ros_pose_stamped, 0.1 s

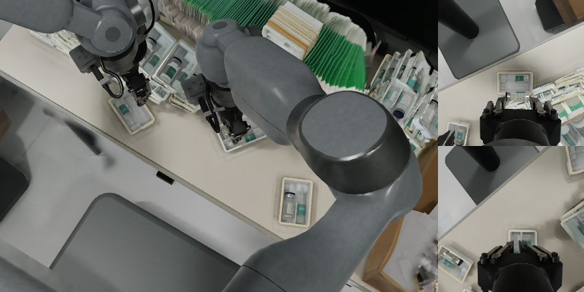R 457 -54 32, -10 -14 -99, 60 78 -17, 13. L 432 161 79, 0 0 -100, 43 90 0, 52. Camera 144 -200 1095, 26 15 -96, 50 -87 0
right_pose: {position: {x: 0.4572, y: -0.0542, z: 0.0319}, orientation: {x: -0.320, y: -0.944, z: 0.082, w: 0.026}}
right_gripper: {position: 0.0132}
left_pose: {position: {x: 0.4322, y: 0.1610, z: 0.0788}, orientation: {x: 0.220, y: 0.976, z: 0.002, w: 0.000}}
left_gripper: {position: 0.0516}

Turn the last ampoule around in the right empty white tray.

right_pose: {position: {x: 0.4540, y: -0.0550, z: 0.0197}, orientation: {x: -0.322, y: -0.943, z: 0.082, w: 0.029}}
right_gripper: {position: 0.0137}
left_pose: {position: {x: 0.4322, y: 0.1610, z: 0.0788}, orientation: {x: 0.219, y: 0.976, z: 0.001, w: 0.001}}
left_gripper: {position: 0.0451}
